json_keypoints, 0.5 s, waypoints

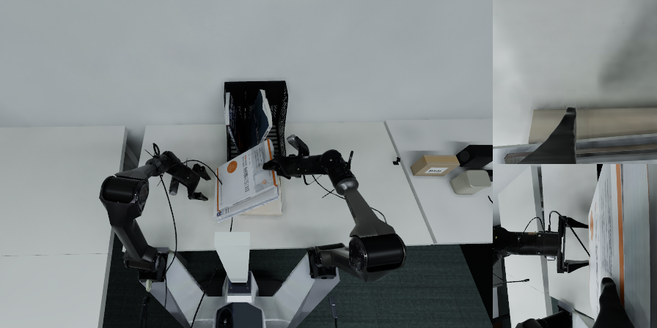R 264 -113 233, 29 73 -62, -3 -65 -76, 35. L 281 129 44, -8 -51 -86, 99 -9 -4, 83. Camera -157 -16 976, 51 -2 -86, -2 -100 1
{"right": {"points": [229.1, -199.8, 307.4, 264.7, -95.0, 253.4, 263.3, -130.3, 211.7]}, "left": {"points": [291.1, 189.5, 147.3, 332.4, 123.9, 42.3, 230.2, 133.5, 46.4]}}

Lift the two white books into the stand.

{"right": {"points": [208.8, -205.7, 396.4, 248.9, -118.5, 323.7, 249.2, -132.6, 309.6]}, "left": {"points": [292.5, 195.5, 150.0, 335.0, 131.8, 44.6, 234.0, 142.2, 46.4]}}
